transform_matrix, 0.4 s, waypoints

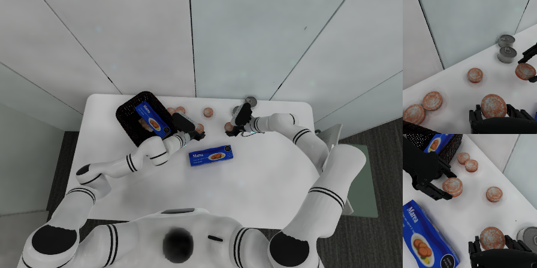R 413 -182 66, 22 43 -88, 88 -47 0, 49. L 391 -23 82, 49 -36 -80, -58 -81 1, 49. Camera 122 -55 958, 28 2 -96, 3 -100 -1
right matrix: 0.412 0.884 0.221 0.413 0.775 -0.468 0.426 -0.182 0.480 -0.004 -0.877 0.066; gripper: 0.049
left matrix: 0.651 -0.581 0.488 0.391 -0.457 -0.814 -0.359 -0.023 0.606 0.010 -0.796 0.082; gripper: 0.049

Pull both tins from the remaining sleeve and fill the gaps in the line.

right matrix: 0.548 0.788 0.281 0.446 0.698 -0.615 0.367 -0.164 0.462 -0.005 -0.887 0.063; gripper: 0.034
left matrix: 0.736 -0.405 0.543 0.440 -0.321 -0.914 -0.248 -0.025 0.597 0.008 -0.803 0.082; gripper: 0.035
